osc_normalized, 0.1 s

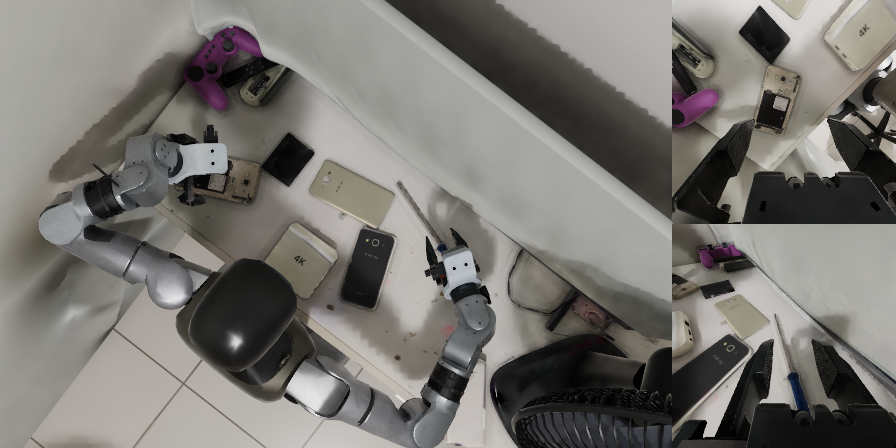R 318 -158 85, 52 74 -42, 83 -56 3, 40. L 150 232 135, 16 -24 -96, -74 -67 4, 82. Camera 113 -88 1372, 9 7 -99, 60 -80 0

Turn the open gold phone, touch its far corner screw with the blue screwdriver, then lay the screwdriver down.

[-0.006, -0.064, -0.029, -0.133, 0.047, 0.077, 0.09, 0.038, 0.000, -0.138, 0.106, 0.068, -0.111, -1.00]
